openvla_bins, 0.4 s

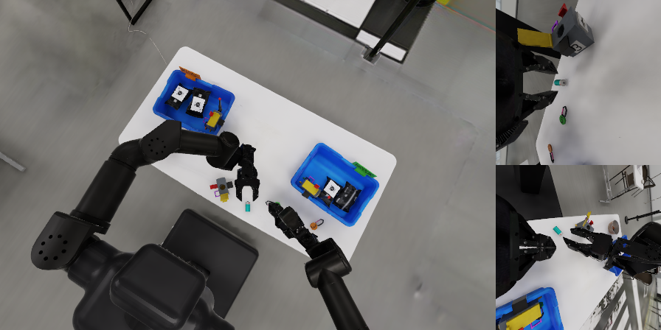R 97 168 1016, -44 -37 81, 76 -64 11, 0. L -2 142 1083, 1 70 71, 100 -1 0, 45. Camera 1152, 0 -17 -98

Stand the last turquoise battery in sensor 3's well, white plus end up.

128 128 128 128 128 128 0 127 135 129 128 129 131 108
